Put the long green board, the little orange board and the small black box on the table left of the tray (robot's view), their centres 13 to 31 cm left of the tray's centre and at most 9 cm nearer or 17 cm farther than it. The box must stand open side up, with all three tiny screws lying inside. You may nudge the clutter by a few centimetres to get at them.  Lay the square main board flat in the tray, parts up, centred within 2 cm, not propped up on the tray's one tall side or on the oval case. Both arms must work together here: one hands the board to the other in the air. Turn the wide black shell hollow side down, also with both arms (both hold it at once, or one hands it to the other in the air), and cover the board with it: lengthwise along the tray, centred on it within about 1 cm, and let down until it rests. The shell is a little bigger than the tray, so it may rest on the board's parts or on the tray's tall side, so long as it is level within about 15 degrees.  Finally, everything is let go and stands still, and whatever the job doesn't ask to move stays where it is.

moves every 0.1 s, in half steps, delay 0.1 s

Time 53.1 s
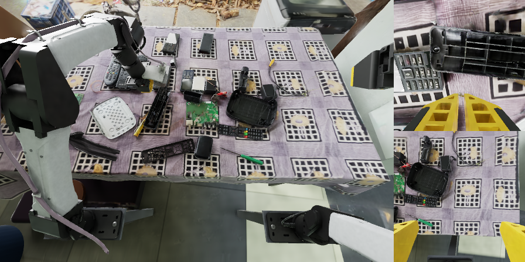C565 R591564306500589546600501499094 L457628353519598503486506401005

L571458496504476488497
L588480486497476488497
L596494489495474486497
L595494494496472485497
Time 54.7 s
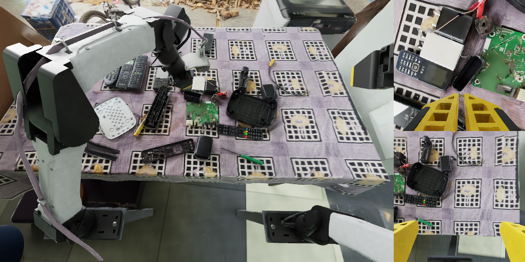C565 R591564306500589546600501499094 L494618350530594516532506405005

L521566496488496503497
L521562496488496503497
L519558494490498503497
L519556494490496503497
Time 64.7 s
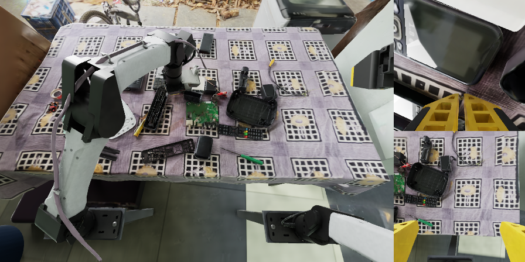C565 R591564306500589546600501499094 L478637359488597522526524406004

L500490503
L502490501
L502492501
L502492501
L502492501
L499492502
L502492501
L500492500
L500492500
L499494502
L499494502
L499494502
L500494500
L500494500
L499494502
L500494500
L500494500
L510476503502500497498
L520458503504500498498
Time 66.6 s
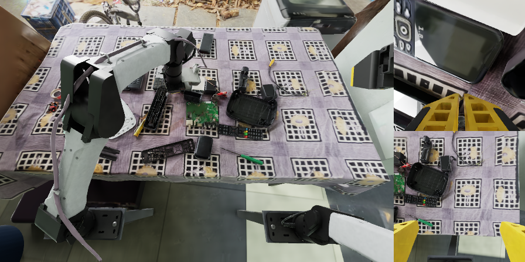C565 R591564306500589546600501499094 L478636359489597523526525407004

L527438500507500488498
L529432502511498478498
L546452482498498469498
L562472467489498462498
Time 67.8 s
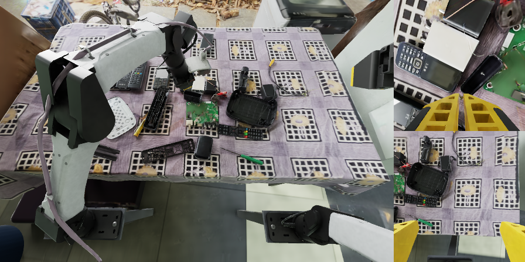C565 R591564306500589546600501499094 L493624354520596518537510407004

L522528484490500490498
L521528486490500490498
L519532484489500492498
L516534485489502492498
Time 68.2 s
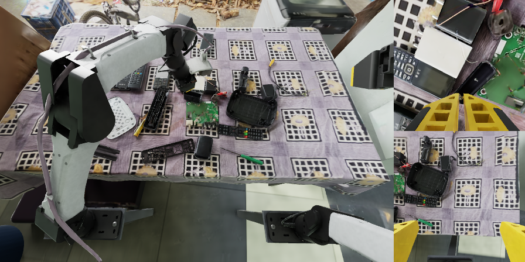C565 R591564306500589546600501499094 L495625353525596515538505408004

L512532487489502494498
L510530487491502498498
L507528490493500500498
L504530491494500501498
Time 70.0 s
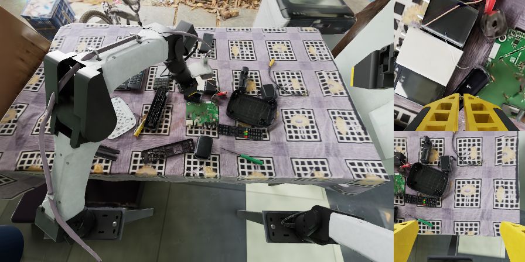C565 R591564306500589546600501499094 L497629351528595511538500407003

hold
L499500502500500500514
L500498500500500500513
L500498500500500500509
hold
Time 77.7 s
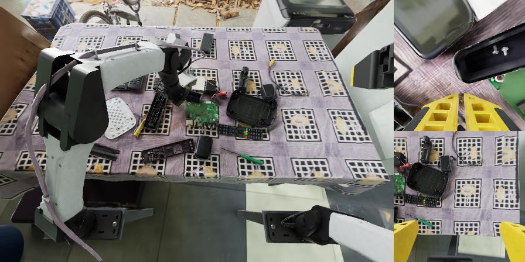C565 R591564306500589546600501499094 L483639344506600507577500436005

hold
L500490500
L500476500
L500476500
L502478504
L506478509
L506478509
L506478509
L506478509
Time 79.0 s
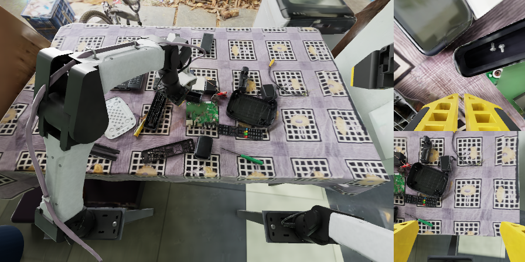C565 R591564306500589546600501499094 L483637344506600506577500436005

L502492501
L500494500
L500494500
L500494500
L500494500
L500494500
L500494500
L500494500
L500494500
L500494500
L500494500
L500496500
L500496500
L500496500
L500496500
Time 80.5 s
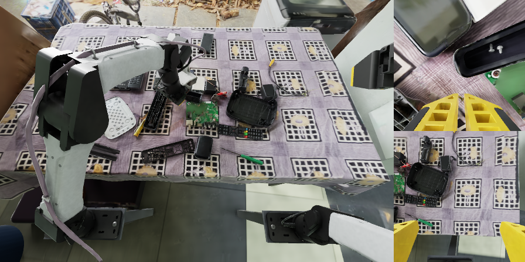C565 R591564306500589546600501499094 L483637344506600507577499436005

hold
L500474500501500498497
L498448499505500496497
L512432507513492492497
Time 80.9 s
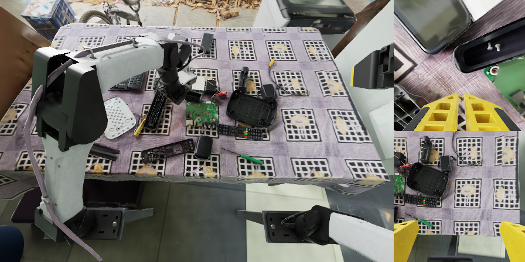C565 R591564306500589546600501499094 L482635343506600506577499436005

L525424514518486489497
L544448518518474489497
L556476525518466489497
L551494519513474492497
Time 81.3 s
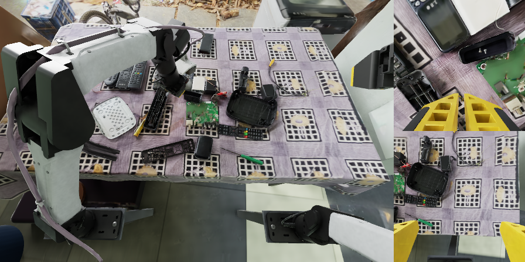C565 R591564306500589546600501499094 L485624345511598515582499443005

L548506516511472496497
L540512523511470496497
L542516527512470497497
L530526517507478500497
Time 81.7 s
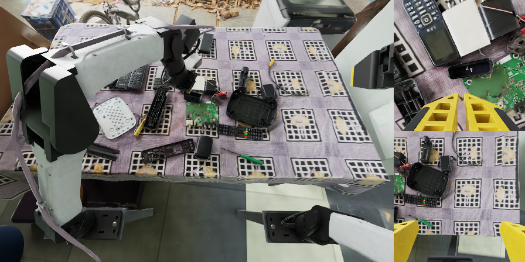C565 R591564306500589546600501499094 L492621347515596524589498454005

L520542513503482502497
L514554511501486506497
L511562508498486506497
L512570504496488509497
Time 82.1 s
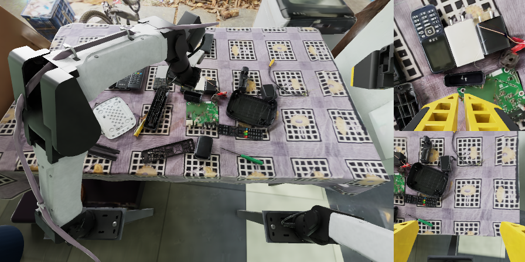C565 R591564306500589546600501499094 L495619350516594529592497462005

L513572502496490509497
L512570504496490509497
L512564504498492509497
L509556504498494509497
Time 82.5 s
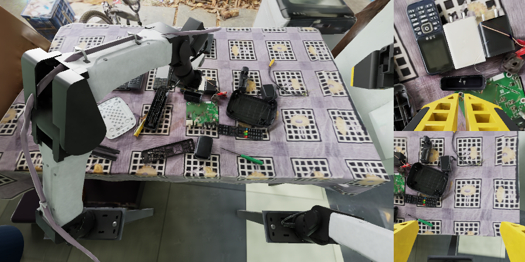C565 R591564306500589546600501499094 L496623350514595529594497466005

L508552503498496509497
L506552502496498509497
L506552502496498509497
L506550502496500509497
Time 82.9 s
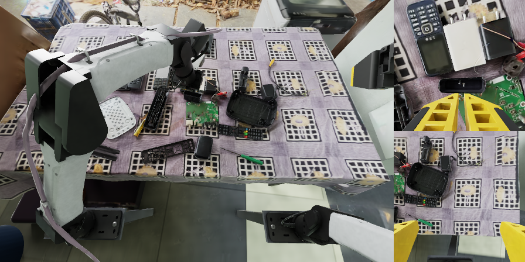C565 R591564306500589546600501499094 L497623350514594530595497468005

L504548501498500509497
L503542500497500508497
L501526498
L500514500
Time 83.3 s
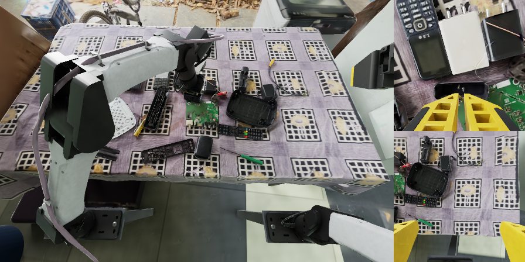C565 R591564306500589546600501499094 L498628350511595529595499468005

hold
hold
hold
hold
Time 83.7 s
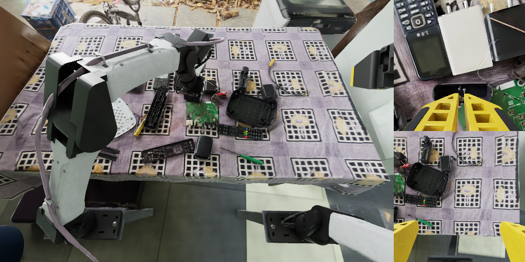C565 R591564306500589546600501499094 L497630350510595528595500468005

L502498501500500500540
L502498501500500500540
L500500500500500500540
L500502497500500500540
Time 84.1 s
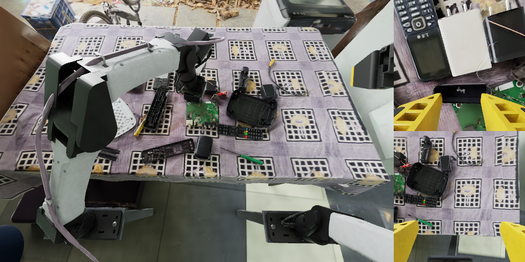C565 R591564306500589546600501499094 L498629351510595529595500468047

L500502497500500500540
L497502498500500500523
L497502498500500500507
L497502498
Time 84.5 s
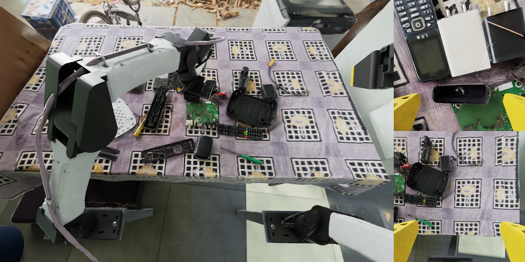C565 R591564306500589546600501499094 L498629351510595529595500468093

L495504496
L495502496
hold
L500496500
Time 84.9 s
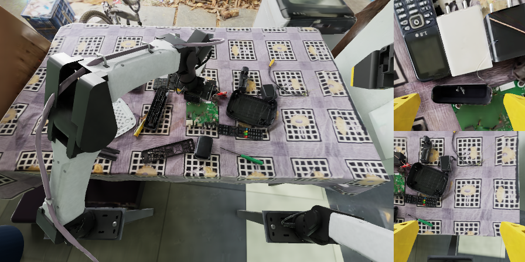C565 R591564306500589546600501499094 L498630350510595528595500468093

L500498507
L499504512
L499506512
L498512509
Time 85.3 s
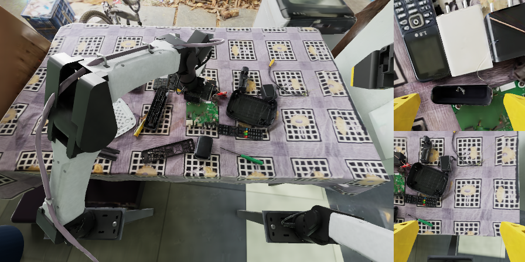C565 R591564306500589546600501499094 L498630350510595529595500468093

L498518506
L498526503
L493532500
L493534500
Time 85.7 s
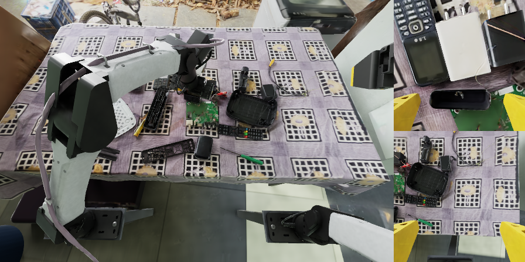C565 R591564306500589546600501499094 L498631351511595531595499468094

L493530500
L493526500
L491524498495498504500
L493524500
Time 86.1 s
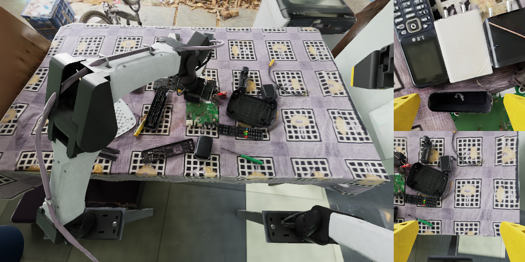C565 R591564306500589546600501499094 L498632351511595531595499468094

L493522500
L493522500
L494514501
L497504500
hold
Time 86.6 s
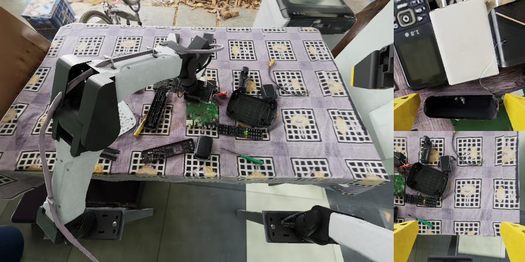C565 R591564306500589546600501499094 L498635351510595529595500468094

hold
L500496503
L500496503
L502496504
L503496502
L502496501
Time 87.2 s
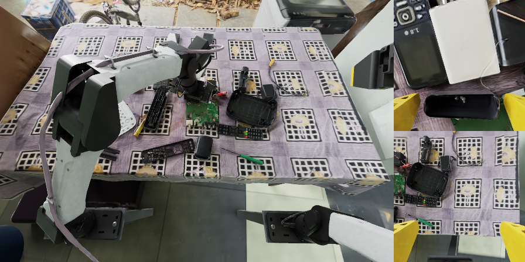C565 R591564306500589546600501499094 L498635351510595528595500468094

hold
hold
L500498500500500500460
L500500500500500500460
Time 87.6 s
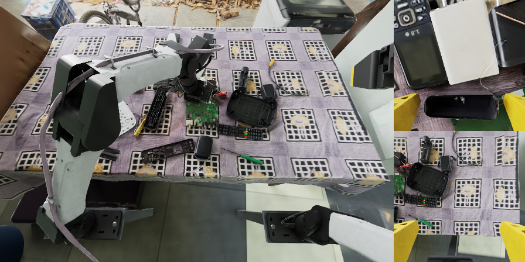C565 R591564306500589546600501499094 L498635351510595529595500468084

L500498500500500500460
L500498500500500500460
L500500500500500500460
hold
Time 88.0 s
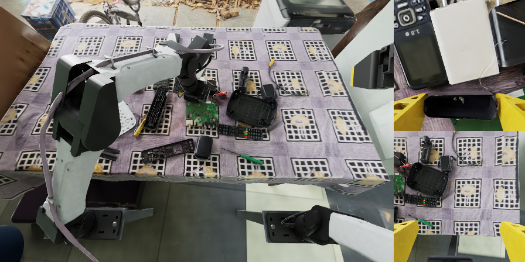C565 R591564306500589546600501499094 L498635351510595529595500468074

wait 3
R500500500500500500469 L500470500504500498490
R500500500500500500469 L500440500506500495490
R500500500500500500486 L493418502508500496490
L488396506510498493490
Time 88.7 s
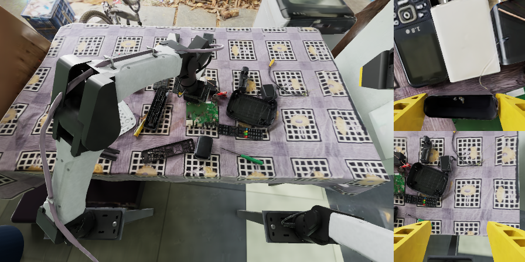C565 R591564306500589546600501499064 L497635350508596527595500468074

L466390515512496491490
L443394522510492493490
L422412524509492494490
L417434520509494494490
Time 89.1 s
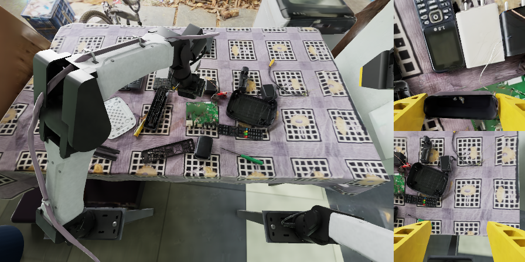C565 R591564306500589546600501499063 L491626351507596527596501472074

L416450509508498496490
L418462506507500498490
R478516503 L419468504505502496490
R454532505503500500500 L419468504506502495490
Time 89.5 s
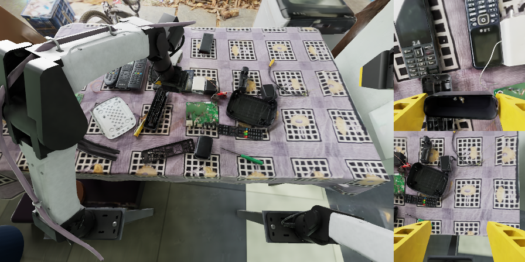C565 R590564306500589546600501499063 L476623354505596529598502478074

R436546505 L419466504506502495490
R434548501503504500500 L421466505506502495490
R439548501503506500500 L424466505508502493490
R442550501503508500500 L423468502508502493490
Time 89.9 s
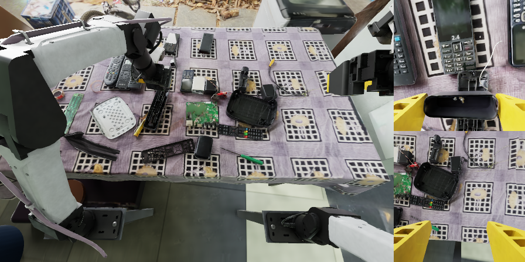C565 R579571309497588548600502503063 L461622355503596529598503482074

R442550501501510498500 L423470502506502495490
R443548502501510498500 L423468502506502495490
R445548503504510498500 L425470503508502496490
R445548503504510498500 L425470503509502494490
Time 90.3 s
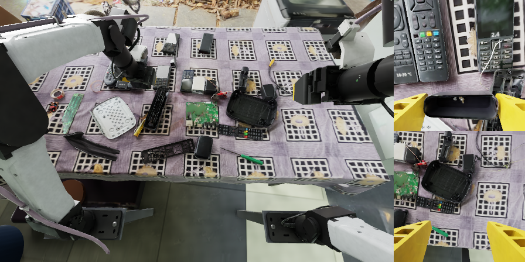C565 R567580310496587549600502504063 L447622357502596529599502486074

R444548501504510498500 L425470503509504494490
R445548503504510498500 L425470503508504496490
R446552505502510497500 L425470503508504496490
R445556506501510496500 L426470505508502496490
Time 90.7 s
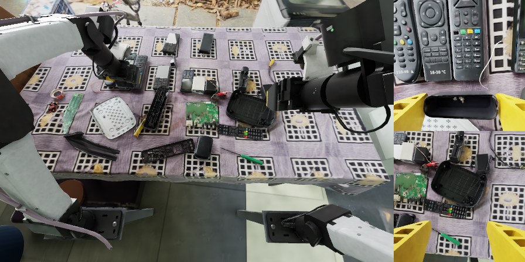C565 R556587311496585552600502505063 L432622358501596529599502490074

R444560508501510496500 L426470505509502494490
R444560508502508497500 L425470506509502494490
R445560506504508495500 L426470509510504497490
R446560505502508494500 L426468512510504497490
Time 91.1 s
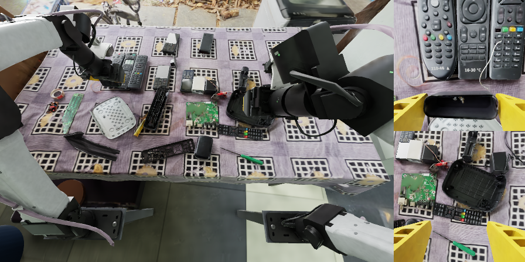C565 R544595313495584554600503505063 L418622358500596529600502494074

R445558506502508494500 L428470516510504497490
R447558507502508494500 L426478515508504496490
R445558506504508495500 L426490512505502496490
R446560505504506495500 L427502510
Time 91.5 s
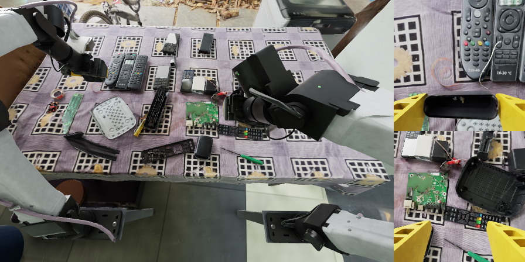C565 R533603314495583555600503504063 L404618361498594533600503498074

R448562506503506492500 L430514510501502496490
R451566505503506492500 L430518510
R458566509503506492500 L443532509501502496490
R467556510504506495500 L458538509499502494490
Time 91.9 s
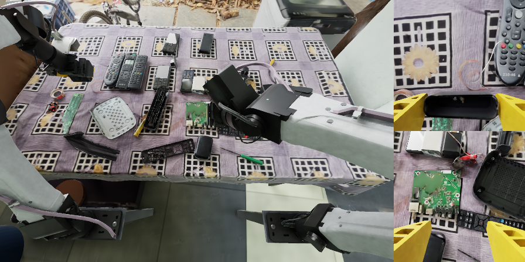C565 R523612316496583556600502504063 L390620362497595533600503501074

R478548509504506495500 L473538510499504494490
R489532504504504495500 L489522512504506495490
R494530501502504494500 L493516512505506496490
R496532502502502494500 L496516512505504496490
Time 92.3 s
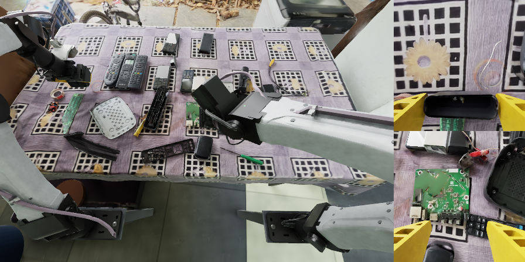C565 R518618318496582557600502503063 L385627361497595530600502503074

R496536502500502493500 L497522508504504495490
R498536499500502493500 L496526505502502494490
R500532497500502493500 L496524502502502494490
R500530497502502494500 L497526500499502494490
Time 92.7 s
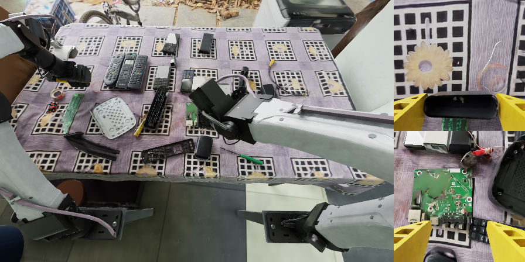C565 R517622319496582557600502503063 L384629363497595531600503503074

R500530497500502493500 L500528500499502494490
R501532496500502493500 L500528500499502494490
R502526497500502493500 L499518502502504494490
R504518495500502493500 L500512500502504494490
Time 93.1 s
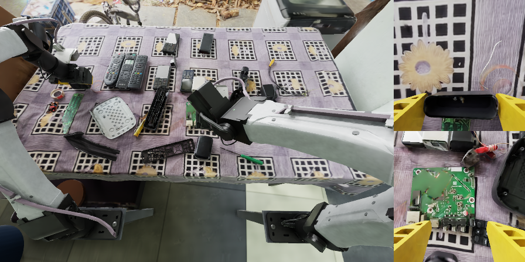C565 R516624319497582557600502503063 L383632363497596529600502503074

R505516494500502493500 L502510501502504494490
R505514494 L504510501504504495490
R505514494 L504508501504504495490
R505514494 L506510499501504496490
